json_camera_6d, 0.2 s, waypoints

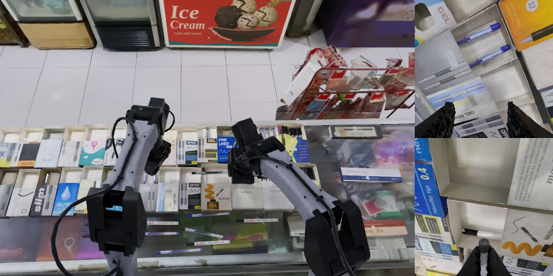R 75 105 899, -28 31 91, 2 95 -32, 8. L -161 90 885, -11 55 83, 43 -72 54, 44. Camera 934, 1 -48 -88
{"right": {"position": [0.075, 0.105, 0.899], "rotation": [0.960, 0.067, 0.270, 0.023, 0.948, -0.317], "gripper": 0.008}, "left": {"position": [-0.161, 0.090, 0.885], "rotation": [-0.895, -0.415, 0.165, 0.434, -0.721, 0.540], "gripper": 0.044}}

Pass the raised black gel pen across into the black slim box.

{"right": {"position": [0.076, 0.106, 0.899], "rotation": [0.960, 0.069, 0.270, 0.022, 0.948, -0.319], "gripper": 0.000}, "left": {"position": [-0.123, 0.090, 0.867], "rotation": [-0.965, -0.249, 0.081, 0.250, -0.785, 0.566], "gripper": 0.044}}
